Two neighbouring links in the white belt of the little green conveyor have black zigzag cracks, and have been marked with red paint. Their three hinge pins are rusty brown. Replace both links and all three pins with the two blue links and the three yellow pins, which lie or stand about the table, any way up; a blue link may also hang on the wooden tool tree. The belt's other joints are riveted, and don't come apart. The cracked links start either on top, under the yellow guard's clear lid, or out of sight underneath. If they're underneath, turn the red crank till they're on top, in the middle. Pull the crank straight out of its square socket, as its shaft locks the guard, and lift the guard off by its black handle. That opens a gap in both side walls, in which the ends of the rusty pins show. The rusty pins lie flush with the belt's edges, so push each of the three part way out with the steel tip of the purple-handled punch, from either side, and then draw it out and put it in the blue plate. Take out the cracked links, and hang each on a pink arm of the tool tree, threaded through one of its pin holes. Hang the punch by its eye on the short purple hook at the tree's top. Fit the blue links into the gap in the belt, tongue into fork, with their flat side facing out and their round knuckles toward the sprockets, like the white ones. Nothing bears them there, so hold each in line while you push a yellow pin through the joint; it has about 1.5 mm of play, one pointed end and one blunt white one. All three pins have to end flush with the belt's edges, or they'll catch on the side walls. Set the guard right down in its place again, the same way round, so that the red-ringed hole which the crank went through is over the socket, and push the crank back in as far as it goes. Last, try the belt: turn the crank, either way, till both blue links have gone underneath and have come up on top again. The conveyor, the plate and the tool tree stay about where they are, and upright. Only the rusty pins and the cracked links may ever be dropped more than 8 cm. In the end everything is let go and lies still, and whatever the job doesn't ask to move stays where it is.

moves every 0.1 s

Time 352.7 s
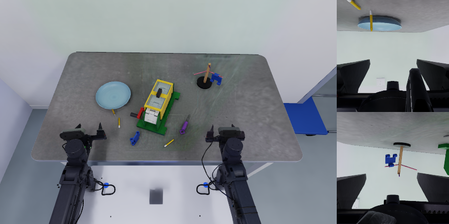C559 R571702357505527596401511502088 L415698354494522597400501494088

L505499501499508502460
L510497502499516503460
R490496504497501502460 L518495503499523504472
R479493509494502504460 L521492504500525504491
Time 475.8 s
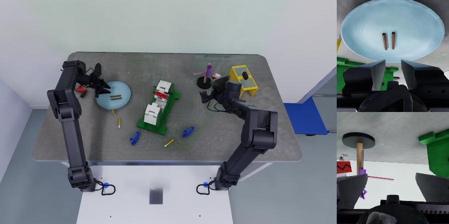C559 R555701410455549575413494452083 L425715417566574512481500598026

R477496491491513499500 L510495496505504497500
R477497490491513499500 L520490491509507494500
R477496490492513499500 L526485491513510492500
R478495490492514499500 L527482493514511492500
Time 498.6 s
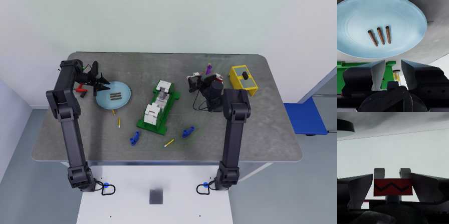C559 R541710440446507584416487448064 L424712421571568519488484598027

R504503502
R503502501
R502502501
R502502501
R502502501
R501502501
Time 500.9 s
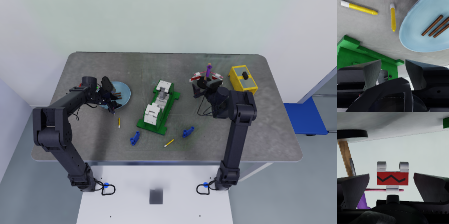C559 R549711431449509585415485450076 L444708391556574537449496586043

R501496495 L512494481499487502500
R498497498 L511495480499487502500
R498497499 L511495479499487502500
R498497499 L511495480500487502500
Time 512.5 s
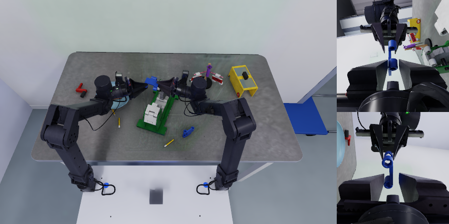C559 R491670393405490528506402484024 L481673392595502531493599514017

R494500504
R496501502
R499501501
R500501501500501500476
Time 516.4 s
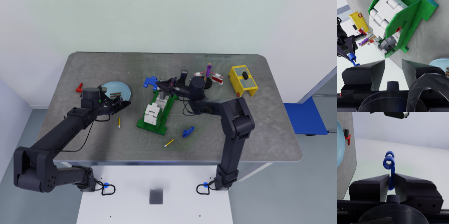C559 R489670394405490528506402483006 L458689376565554555431572511029

L483525490502491521500
R503508500507501497495 L483526490502491521500
R505516500514502493495 L482526490502491521500
R507521501519502491495 L482526491503491520500
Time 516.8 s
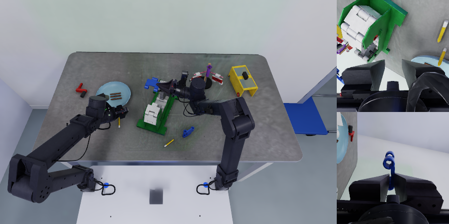C559 R491674394405492529500403474006 L453699371543566561414552505029

R507521501521502491495 L482525491503491520500
R507521499522502491495 L483525492503491519500
R506520499522502491495 L483523493504491518500
R506519499522501491495 L483524493504491517500
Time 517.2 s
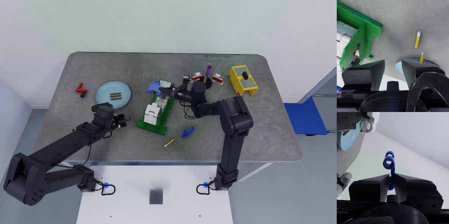C559 R493682394405495531489413452006 L448709366521573565404529498029

R506520499522501491495 L483523494504491517500
R506519499521501491495 L485521495504492515500
R505516499518501492495 L487517497504493512500
R505512499515501494495 L489513498503493509500
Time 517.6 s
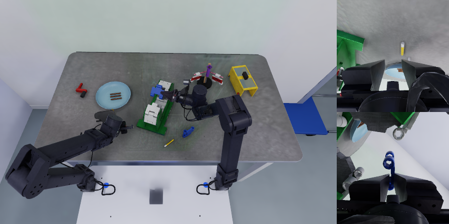C559 R495689394405498532480427434006 L444718363503574567401511493029

R503507499510500497495 L493506500503495505500
R502506500508500497495 L494505500502496504500
R502506499508500497495 L494506499502496504500
R502507499507500497495 L493506498502496504500
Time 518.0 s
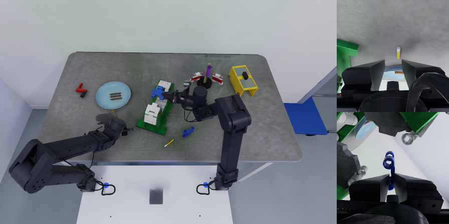C559 R496691394405498532477435428006 L443721362498573568401506490029

R502507500507500497495 L494505499502496504500
R502506500507500497495 L494505500502496504500
R502506499506500497495 L494505499502496504500
R502506499506500498495 L494505499502496504500
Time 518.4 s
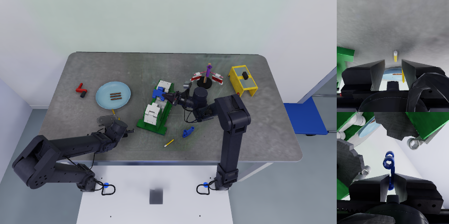C559 R497693394405499533475440424006 L442724361493572569401501488029

R501505499504500499495 L495502500502497502500
R500503499 L496500501501497501500
L496498501
L496498501
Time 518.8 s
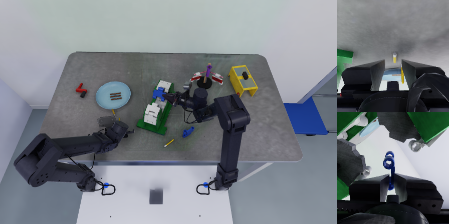C559 R497694394406499533474442423006 L442724361491572569401500487029

L496498500
L496499500
L497499500
hold
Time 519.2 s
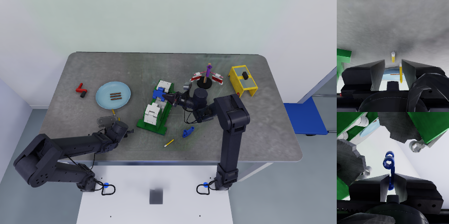C559 R497694394405499533474443422006 L441724361490572569401500486029

hold
hold
hold
L499505506
L499511512
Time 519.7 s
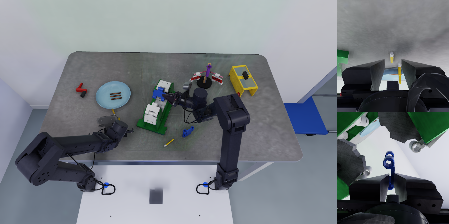C559 R497694394405499533474443422006 L440726362488572569401499484029

L500513515
L502512516
L502509512
L503506508
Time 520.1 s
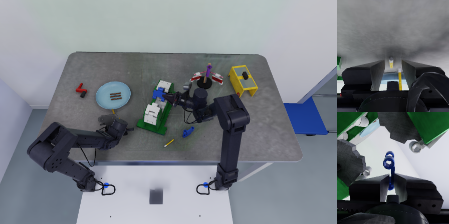C559 R497694394405498532474443422006 L439730367488572569401499484029

L503505506
L502506505
L502504503
L502502501
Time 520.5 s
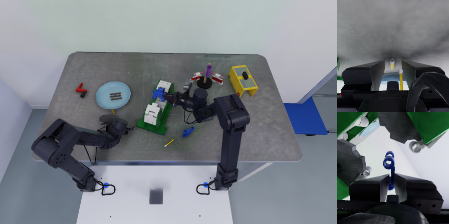C559 R497694394405498532474443422006 L440731369488571570401499484029

L501502499500502499471
L501502499500502499471
L501502499499501500486
L501502499499501500493
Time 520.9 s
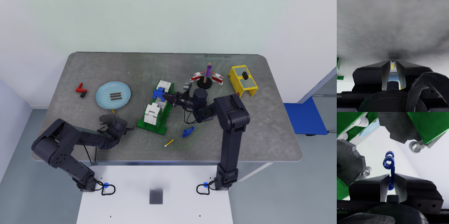C559 R497694394405498532474443422006 L440731369489571570401500485007

L501502499499501500493
L501502499499501500493
L501502499
hold
L500493499
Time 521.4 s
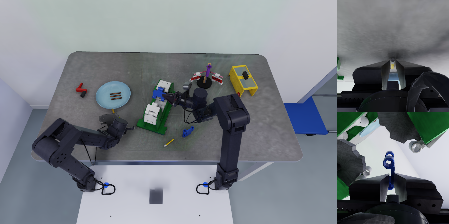C559 R497694394405498532474443422006 L440731369490571570401500485007

L500485499
L499478500
L499476502
L498485501
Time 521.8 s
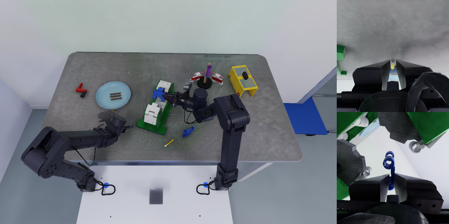C559 R497694394405498532474443422006 L440725368491572569401500486007

L498494501
L499497501
L500497502
L500496503
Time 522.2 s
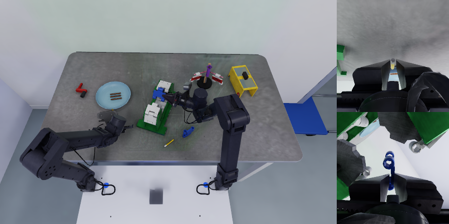C559 R497694394405498532474443422006 L440724368490572568401500486007

L500496503
L500496503
L499497502
L500498502
L500498501
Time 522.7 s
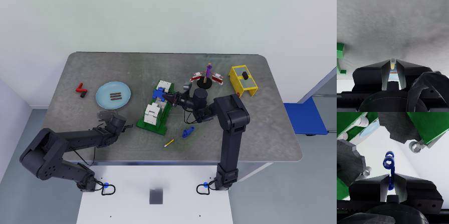C559 R497694394405498532474443422006 L440724368490572569401500486007

hold
hold
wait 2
L504495505502508501493
L508490510504516503493
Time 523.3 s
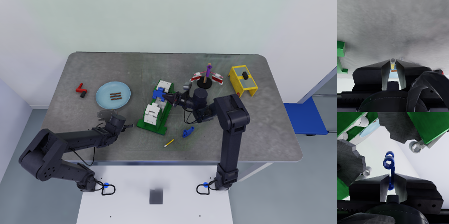C559 R497694394405498532474443422006 L440722370492570571400499490007

L512488513505521504493
L513488513505523505493
L514488513505523505493
L514487513505524504493
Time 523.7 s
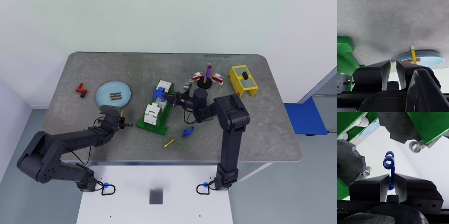C559 R497694394405498532474443422006 L444718375508566575402493516007

L515486513506524504493
L515485513506524504493
L515486512506524504493
L515486512506524504493
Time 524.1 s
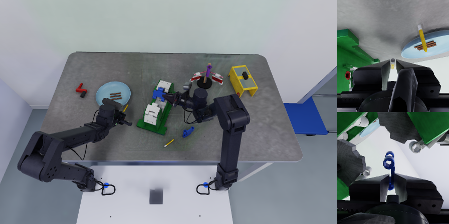C559 R497694394405498532474443422006 L448712380525562575410486541007

L516487511506524504493
L516486511506524504493
L515487510505524504493
L515488509505524504493
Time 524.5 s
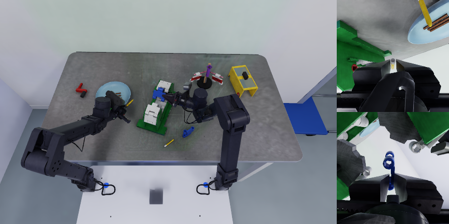C559 R497694394405498532474443422006 L452707386541558570425478563007

L515489508505524504493
L514489508504525504493
L514489508504525504493
L514490506504524504493
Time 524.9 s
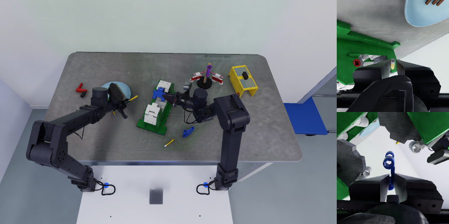C559 R497694394405498532474443422006 L457702391556557560447469579007

L515490505504524504493
L514490506504524503493
L514490506504524503493
L513490504504524503493
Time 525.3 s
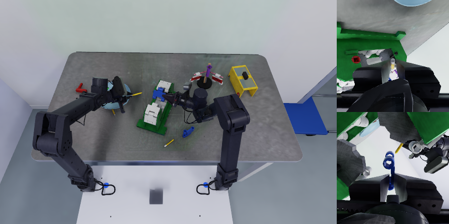C559 R497694394405498532474443422006 L461697396567557547472461588007

L513489504504525503493
L513490504503525503493
L513492504503524503493
L513492504503524502493
